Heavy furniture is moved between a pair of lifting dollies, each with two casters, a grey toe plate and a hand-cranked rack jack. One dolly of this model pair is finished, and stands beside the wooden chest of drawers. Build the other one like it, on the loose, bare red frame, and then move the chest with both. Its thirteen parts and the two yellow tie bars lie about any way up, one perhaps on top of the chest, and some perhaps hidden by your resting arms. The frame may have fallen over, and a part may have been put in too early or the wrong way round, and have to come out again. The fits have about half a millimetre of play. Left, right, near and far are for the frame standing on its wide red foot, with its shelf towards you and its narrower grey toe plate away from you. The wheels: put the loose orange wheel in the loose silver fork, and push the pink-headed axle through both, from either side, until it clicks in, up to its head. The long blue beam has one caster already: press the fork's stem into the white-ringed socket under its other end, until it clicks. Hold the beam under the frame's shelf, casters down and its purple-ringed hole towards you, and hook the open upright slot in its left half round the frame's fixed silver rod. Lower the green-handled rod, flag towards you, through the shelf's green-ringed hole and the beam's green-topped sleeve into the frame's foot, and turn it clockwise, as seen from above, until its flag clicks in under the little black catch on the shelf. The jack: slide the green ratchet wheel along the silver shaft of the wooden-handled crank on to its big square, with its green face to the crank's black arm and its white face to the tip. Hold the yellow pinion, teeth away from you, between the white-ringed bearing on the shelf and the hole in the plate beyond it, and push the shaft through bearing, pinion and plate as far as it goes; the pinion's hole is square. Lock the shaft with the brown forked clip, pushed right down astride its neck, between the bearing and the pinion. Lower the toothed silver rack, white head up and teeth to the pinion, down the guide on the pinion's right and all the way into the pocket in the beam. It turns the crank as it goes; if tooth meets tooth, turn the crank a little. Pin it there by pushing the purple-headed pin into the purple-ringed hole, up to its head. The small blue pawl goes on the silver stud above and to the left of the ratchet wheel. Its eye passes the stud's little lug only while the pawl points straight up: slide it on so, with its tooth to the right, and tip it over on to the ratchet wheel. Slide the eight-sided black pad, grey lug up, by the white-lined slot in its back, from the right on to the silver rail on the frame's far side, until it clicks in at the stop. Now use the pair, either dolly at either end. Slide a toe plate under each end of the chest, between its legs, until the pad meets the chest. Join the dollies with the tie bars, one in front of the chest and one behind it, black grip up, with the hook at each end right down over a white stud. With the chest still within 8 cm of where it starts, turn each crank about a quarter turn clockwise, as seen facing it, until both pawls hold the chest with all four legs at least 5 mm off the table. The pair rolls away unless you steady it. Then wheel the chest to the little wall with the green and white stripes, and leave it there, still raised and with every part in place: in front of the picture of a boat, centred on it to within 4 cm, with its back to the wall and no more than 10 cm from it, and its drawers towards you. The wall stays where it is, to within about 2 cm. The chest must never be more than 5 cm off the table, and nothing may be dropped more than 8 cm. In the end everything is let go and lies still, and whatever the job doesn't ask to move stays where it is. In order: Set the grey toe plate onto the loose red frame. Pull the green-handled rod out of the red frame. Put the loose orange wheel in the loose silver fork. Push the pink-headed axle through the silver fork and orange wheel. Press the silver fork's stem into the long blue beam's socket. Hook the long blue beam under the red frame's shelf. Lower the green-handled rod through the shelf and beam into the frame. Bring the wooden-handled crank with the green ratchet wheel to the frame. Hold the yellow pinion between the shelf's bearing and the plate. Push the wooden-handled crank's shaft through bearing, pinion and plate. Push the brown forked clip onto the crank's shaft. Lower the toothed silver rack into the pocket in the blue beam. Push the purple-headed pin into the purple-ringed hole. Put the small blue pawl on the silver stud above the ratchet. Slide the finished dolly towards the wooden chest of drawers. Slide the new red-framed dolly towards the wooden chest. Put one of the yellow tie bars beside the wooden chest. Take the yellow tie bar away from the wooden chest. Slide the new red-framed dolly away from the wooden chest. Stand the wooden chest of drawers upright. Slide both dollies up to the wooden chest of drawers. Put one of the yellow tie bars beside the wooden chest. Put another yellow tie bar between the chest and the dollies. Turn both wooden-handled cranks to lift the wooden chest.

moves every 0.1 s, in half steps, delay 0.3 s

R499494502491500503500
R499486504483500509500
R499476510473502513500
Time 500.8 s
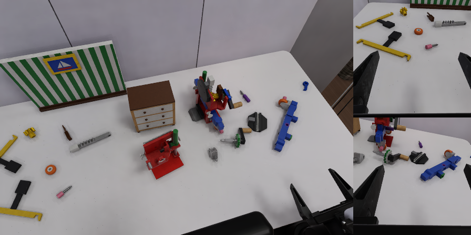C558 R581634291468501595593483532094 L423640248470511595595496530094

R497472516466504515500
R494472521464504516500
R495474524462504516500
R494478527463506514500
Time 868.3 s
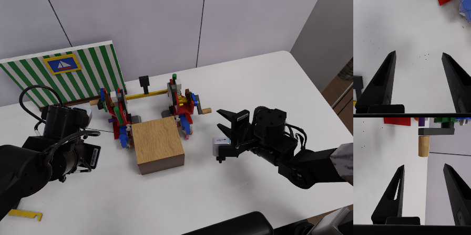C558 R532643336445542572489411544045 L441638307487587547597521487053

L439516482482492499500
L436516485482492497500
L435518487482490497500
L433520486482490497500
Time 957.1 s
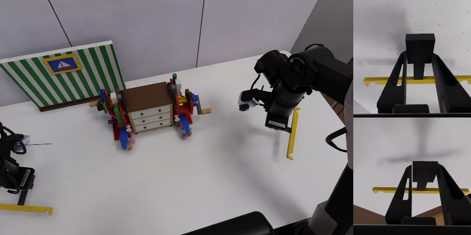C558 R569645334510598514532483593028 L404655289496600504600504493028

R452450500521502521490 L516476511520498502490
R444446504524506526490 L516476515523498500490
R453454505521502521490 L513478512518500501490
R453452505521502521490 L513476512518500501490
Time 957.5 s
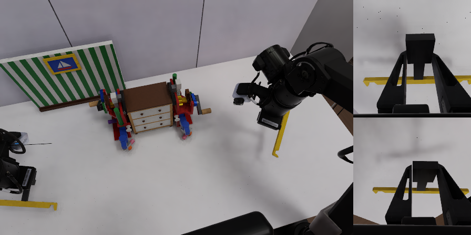C558 R560637334498597526539477589028 L406652291495599516600506496028

R447448509522506525490 L518474516523500500490
R454456507517502522490 L516476511519500499490
R453454509518502522490 L516474511519500499490
R446450513519504527490 L516472515523498499490
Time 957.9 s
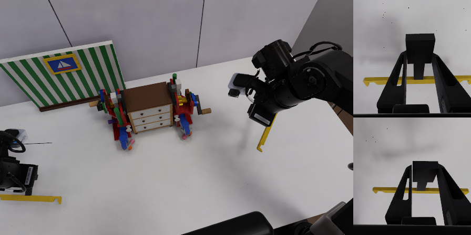C558 R550629335485591539547472584028 L409648294494595529600507498028

R453456509517502522490 L515476513519500499490
R455456512517502522490 L516472511519500499490
R447450518519504527490 L518470516523500499490
R456458514517502522490 L515474513519502499490
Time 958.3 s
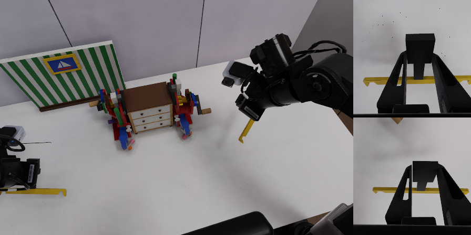C558 R543623338475584547553471580028 L411645296495592539600506499028

R456460514517504522490 L516472511519502499490
R448456520517506526490 L519470514521500498490
R454464514515502519490 L517474511519502499490
R458464517515502521490 L518472510519502499490
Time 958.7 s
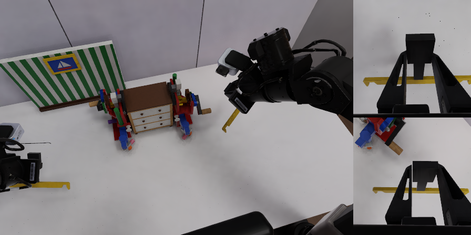C558 R534615342464573558561472574028 L414640299495586551600505500028

R450456523517506526490 L519468512521502498490
R457464519515504521490 L518472510520502497490
R453466517515502521490 L519470508521502498490
R449462525515504527490 L524466509523502499490
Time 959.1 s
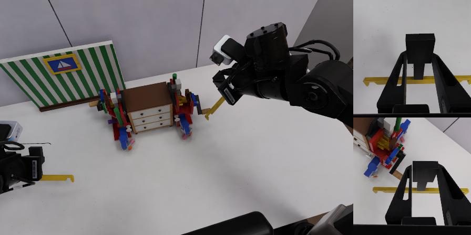C558 R525606346455559567569475568028 L417635302496578562600504501028

R458470517513502520490 L519470506517502499490
R457474519515504521490 L519468506519502499490
R449466525517506528490 L522466509526502497490
R440464528519506533490 L531460507530504496490
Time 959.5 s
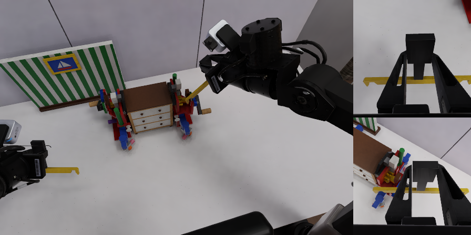C558 R517600350448545573573479565028 L420630304498570571600503500028

R443470529519508533490 L532460505528504498490
R447482524521508533490 L535464502528502498490
R450490521521506533490 L537466503530502498490
R457514512520508531490 L541486495527500500490
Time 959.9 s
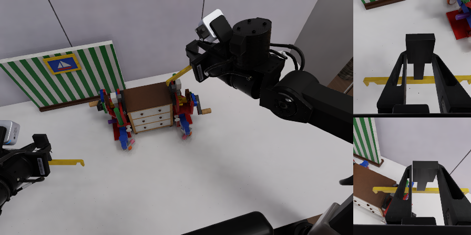C558 R508592356445523580580488558028 L425624306501557582600500499028

R464528508523510530490 L542500492527496500490
R452546498518512518490 L530508490515498500490
R443556496514514508490 L512504493
R426546495508514502490
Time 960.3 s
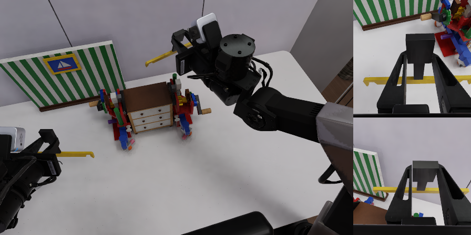C558 R501591360449496586586498551028 L432621306499540591600500501028

R420536501504516501490 L500492500
R426534503499516502490 L500494500
R435540502498516501490 L500494500
R448550501492516498490 L498494499
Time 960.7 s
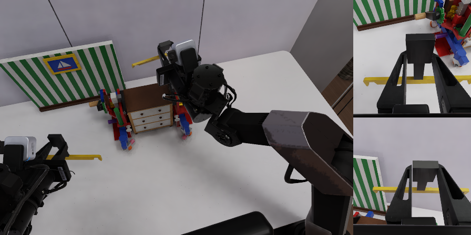C558 R491599360460489591592498540028 L434623305500540592600500500028

R454552501490514497490
R465552498487510496490
R473550498485508495490
R486546498479504494490
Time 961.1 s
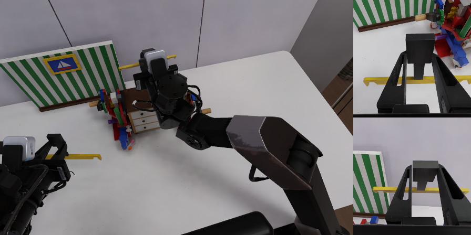C558 R482607361471493595596499529028 L434622305500539592600500500028

R494536498476502495490
R499514498486500498490
R498502499490500499490
R498508499488500499490
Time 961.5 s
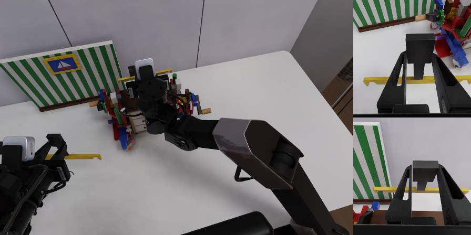C558 R479620362475510596597498526028 L434622305500539592600500500028

R496508499486500498490
R496508499488500499490
hold
R498502499494500500490
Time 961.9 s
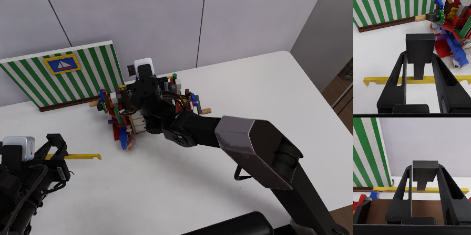C558 R479622362475519595597498526028 L434622305499539592600500501028

R499508502488500499490
R499510502484500497490
R499504504488502499490
R498496501
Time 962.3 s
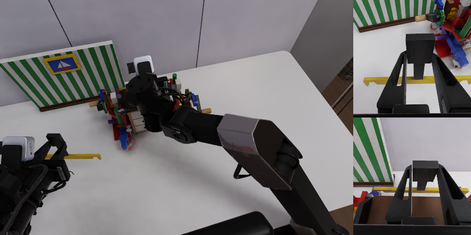C558 R478624361475525593596499526028 L434622305499539592600500501028

R498494499
R498496499
R498494499
R498494499
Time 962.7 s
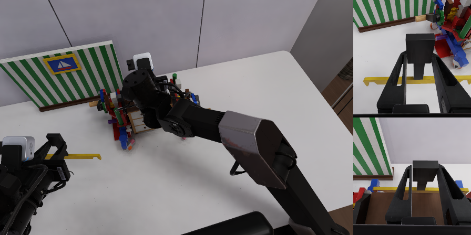C558 R479625362476531592597499526028 L434622305499539592600500501028

R500494500
R500496500
R498498499
R495502496496498499490
R490504493492498498490
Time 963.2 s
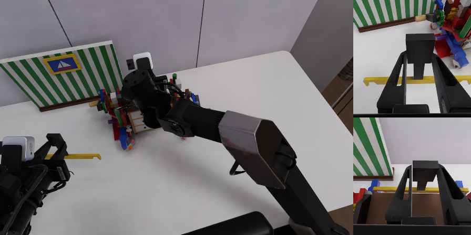C558 R478625362476531592597499526028 L434622305499539592600500501028

R490504493492498498490
R492508493
R494510492496498499490
R494510492
R495506494
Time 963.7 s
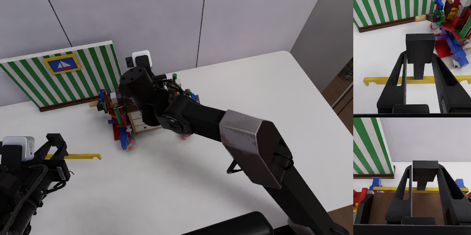C558 R478625362476534591597500526028 L434622305499539592600500501028

R495502496
R497500495
R497500495
R497500497
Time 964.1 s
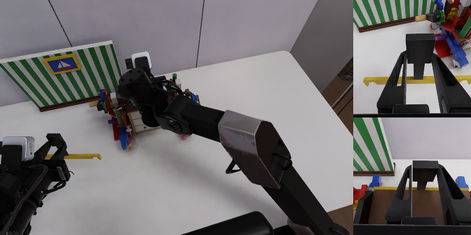C558 R478626361476536590597499526028 L434622305499539592600500501028

hold
hold
hold
R504502501
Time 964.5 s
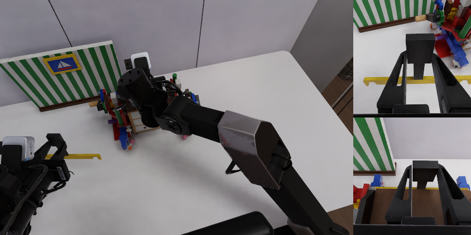C558 R477626361476536590596499526028 L434622305499539592600500501028

R507502504500502500490
R507510504
R505514504
R506512502
R506510502
R505508504
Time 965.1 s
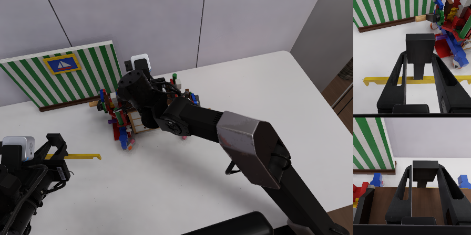C558 R477629361476536590596499526028 L434622305499539592600500501028

R505504504
R505508504
R503514503
R503514503
